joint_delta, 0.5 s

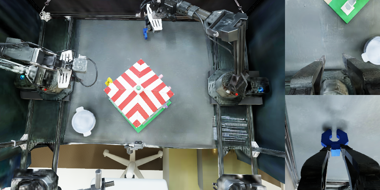R joints -42 34 -15 14 63 118, 313 -32 69, -8 24 -97, -96 -27 1, 16. L joints -7 -41 41 3 70 -9, -9 258 216, -1 -34 -94, -100 0 1, 31. Camera -218 -22 935, 18 1 -98, 3 -100 0

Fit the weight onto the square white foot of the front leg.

R512467505473511494484 L500500500500500500501
